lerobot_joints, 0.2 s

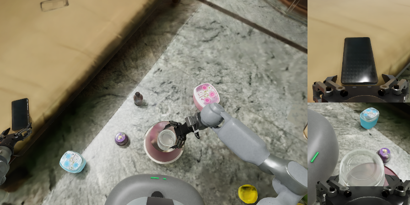R joints 1 47 -47 93 20 -15 -69, 379 -8 344, -26 58 -77, 91 41 0, 96. L joints 149 -37 -101 -106 -87 21 -3, 327 687 440, 71 29 -65, 38 -92 0, 96. Camera 151 27 1391, 37 5 -93, 13 -99 0
{"right_j1.pos": 1.0, "right_j2.pos": 47.3, "right_j3.pos": -46.6, "right_j4.pos": 93.0, "right_j5.pos": 19.6, "right_j6.pos": -14.8, "right_j7.pos": -68.9, "right_grip.pos": 100, "left_j1.pos": 149.2, "left_j2.pos": -37.2, "left_j3.pos": -100.5, "left_j4.pos": -106.4, "left_j5.pos": -86.5, "left_j6.pos": 21.4, "left_j7.pos": -3.4, "left_grip.pos": 100}

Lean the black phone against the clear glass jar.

{"right_j1.pos": 1.0, "right_j2.pos": 47.3, "right_j3.pos": -46.6, "right_j4.pos": 93.0, "right_j5.pos": 19.6, "right_j6.pos": -14.8, "right_j7.pos": -68.9, "right_grip.pos": 100, "left_j1.pos": 148.9, "left_j2.pos": -36.7, "left_j3.pos": -100.1, "left_j4.pos": -105.9, "left_j5.pos": -86.8, "left_j6.pos": 21.0, "left_j7.pos": -3.6, "left_grip.pos": 100}
